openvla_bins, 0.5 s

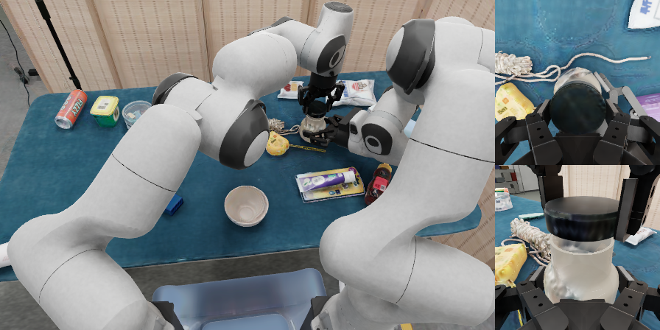R 216 -129 1156, -70 -31 64, 67 -58 46, 79. L 217 -176 1098, 0 62 79, 99 -13 11, 61. Camera 871, 0 -62 -79

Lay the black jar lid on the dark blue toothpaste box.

126 127 128 128 128 128 255 119 127 121 128 127 126 65
